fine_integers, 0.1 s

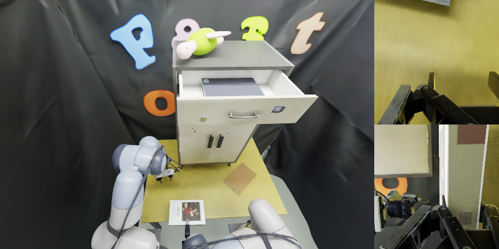R 132 44 73, 100 -3 -4, -4 0 -100, 38. L 405 205 136, -36 -7 -93, -20 98 0, 74. Camera -55 67 1309, 68 -4 -73, -6 -100 1
13206,4417,7345,-12268,12662,-12115,3773,40457,20486,13646,2804,-27477,524,7429

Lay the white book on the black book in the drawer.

13238,4096,7051,-12245,12647,-12173,0,40459,20485,13655,2804,-27472,536,7373
